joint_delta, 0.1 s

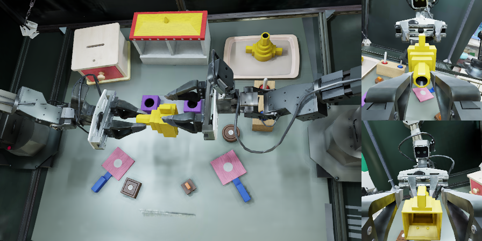R joints -3 -15 54 -4 -41 18, 3 -35 258, -1 100 0, 96 2 -28, 52. L joints -2 -5 58 -1 -53 -14, -8 35 209, -1 -100 0, -97 1 26, 24. Camera -241 -192 854, 33 20 -92, 7 -98 -18

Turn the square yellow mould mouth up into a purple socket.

R502502497507501490499 L500500500500500500488
